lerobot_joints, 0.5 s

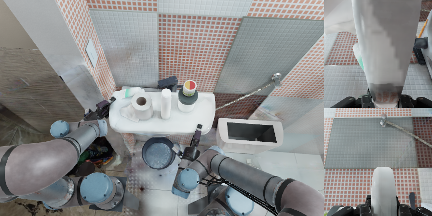R joints 132 -99 150 -56 148 -273, 305 -136 207, 96 -26 4, 4 0 -100, 37. L joints 101 -90 144 -60 139 88, 423 305 211, 79 -61 7, 8 -1 -100, 36. Camera -85 19 1069, 49 3 -87, 8 -100 0
{"right_j1.pos": 132.2, "right_j2.pos": -99.1, "right_j3.pos": 150.1, "right_j4.pos": -55.5, "right_j5.pos": 148.0, "right_j6.pos": -272.7, "right_grip.pos": 42, "left_j1.pos": 101.1, "left_j2.pos": -90.0, "left_j3.pos": 143.5, "left_j4.pos": -59.9, "left_j5.pos": 139.2, "left_j6.pos": 87.9, "left_grip.pos": 42}

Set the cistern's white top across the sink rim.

{"right_j1.pos": 137.3, "right_j2.pos": -90.1, "right_j3.pos": 150.4, "right_j4.pos": -65.7, "right_j5.pos": 152.0, "right_j6.pos": -273.7, "right_grip.pos": 0, "left_j1.pos": 106.5, "left_j2.pos": -84.7, "left_j3.pos": 145.4, "left_j4.pos": -67.1, "left_j5.pos": 143.5, "left_j6.pos": 87.3, "left_grip.pos": 0}
